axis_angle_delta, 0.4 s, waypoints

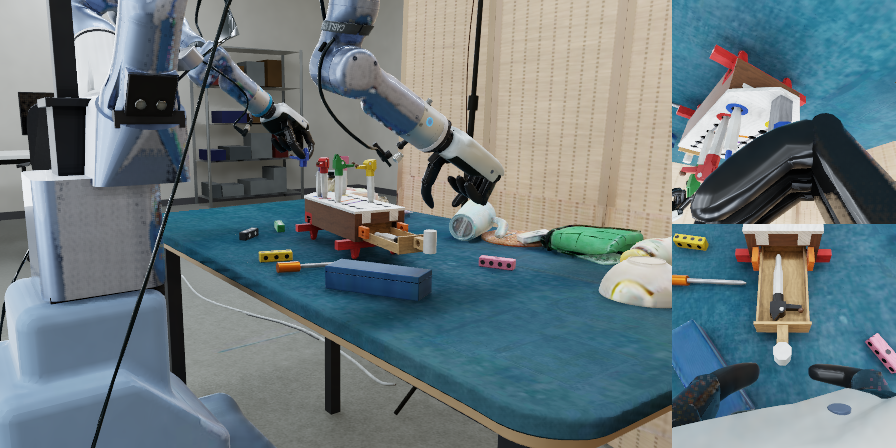R 403 -297 133, 8 64 -77, 99 -13 0, 39, tips -7 92 120, -23 122 145, -25 79 89, -39 79 74, -58 82 68. L 445 210 174, 29 -58 -76, 85 51 -7, 15, tips 2 99 116, 24 112 142, 24 77 86, 39 75 74, 56 75 66. Camera -234 -966 266, 54 82 -18, 84 -55 0

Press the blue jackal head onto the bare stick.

right position: 0.1 0.0 0.0; rotation: -0.68 0.42 -0.60 0.1; gripper: 4.5; thumb: 0.0 0.0 0.0; index: 0.0 0.0 0.0
left position: -1.8 -9.1 4.4; rotation: -0.07 -0.11 -0.99 15.6; gripper: 0.0; thumb: 0.0 0.0 0.0; index: 0.0 0.0 0.0; middle: 0.0 0.0 0.0
